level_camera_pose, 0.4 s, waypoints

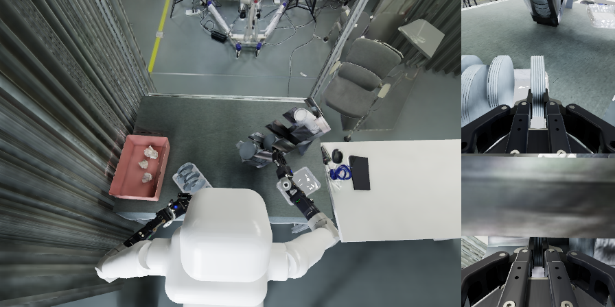R 248 1028 538, -26 -3 97, 59 79 19, 11. L -154 1155 317, 69 43 59, 65 0 -76, 16. Camera 1223, 1 90 44, 100 -2 0
R562757385474497597559579519011 L462789329569543559565500424016

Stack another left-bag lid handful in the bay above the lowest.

R565761385475497597559579518025 L462789329569542559565501424000
